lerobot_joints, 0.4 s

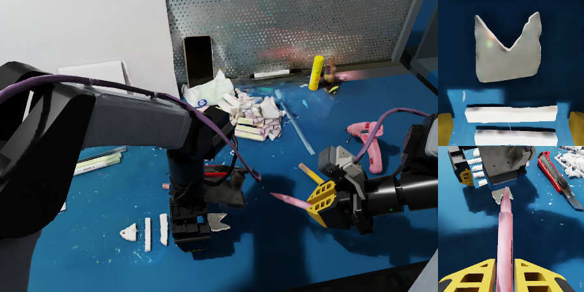R joints -28 96 50 -59 -57 -106, 259 -212 97, 27 80 -53, 94 -33 -1, 10. L joints -38 119 81 -52 0 48, 299 -2 16, 1 0 -100, -100 -7 -1, 88. Camera -90 -30 579, 72 -5 -69, -7 -100 0
{"right_j1.pos": -28.4, "right_j2.pos": 95.8, "right_j3.pos": 50.4, "right_j4.pos": -59.3, "right_j5.pos": -56.9, "right_j6.pos": -106.5, "right_grip.pos": 11, "left_j1.pos": -38.0, "left_j2.pos": 118.8, "left_j3.pos": 81.0, "left_j4.pos": -51.8, "left_j5.pos": -0.4, "left_j6.pos": 47.9, "left_grip.pos": 94}

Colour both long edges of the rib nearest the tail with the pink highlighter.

{"right_j1.pos": -28.4, "right_j2.pos": 95.8, "right_j3.pos": 50.4, "right_j4.pos": -59.3, "right_j5.pos": -56.9, "right_j6.pos": -106.5, "right_grip.pos": 0, "left_j1.pos": -38.2, "left_j2.pos": 121.2, "left_j3.pos": 82.5, "left_j4.pos": -52.5, "left_j5.pos": -0.1, "left_j6.pos": 47.1, "left_grip.pos": 95}
